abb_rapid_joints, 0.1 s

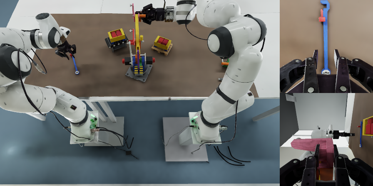R joints 16 18 3 -108 102 105 -39, 568 40 287, -3 100 2, 0 2 -100, 27. L joints -32 -20 42 -149 16 134 -20, 407 516 76, 1 -2 -100, 36 -93 3, 35. Camera -294 6 982, 42 2 -91, 1 -100 -2
T_ROB_R: MoveAbsJ [16.3,18.3,2.7,-107.8,101.5,105.1,-39.2], vmax, fine, tool0;
T_ROB_R: g_MoveTo 26.9;
T_ROB_L: MoveAbsJ [-32.0,-20.2,42.2,-149.0,15.8,134.1,-20.2], vmax, fine, tool0;
T_ROB_L: g_MoveTo 35.2;

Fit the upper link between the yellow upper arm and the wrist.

T_ROB_R: g_MoveTo 0.0;
T_ROB_L: MoveAbsJ [-31.3,-19.0,42.5,-148.8,15.7,134.9,-20.4], vmax, fine, tool0;
T_ROB_L: g_MoveTo 35.4;
